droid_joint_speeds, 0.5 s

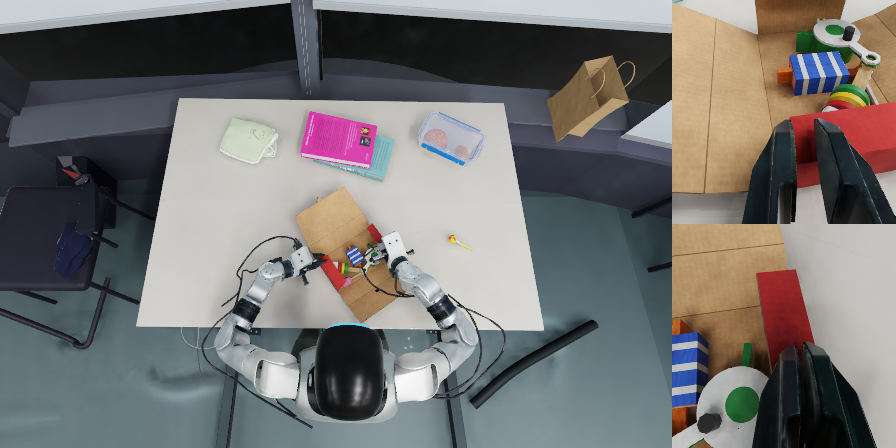R joints -36 -50 29 -13 65 41 -18, 359 -114 66, 74 32 -59, 40 -91 0, 0. L joints -27 50 -27 0 -35 12 -42, 307 64 58, 37 -84 -40, -91 -41 0, 11. Camera 57 32 1079, 33 -1 -94, 2 -100 1

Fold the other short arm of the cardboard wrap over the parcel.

[0.03, 0.03, 0.03, 0.01, -0.04, -0.04, -0.01, 1.00, 0.00, 0.00, 0.00, 0.00, 0.00, 0.00, 0.00, 0.87]
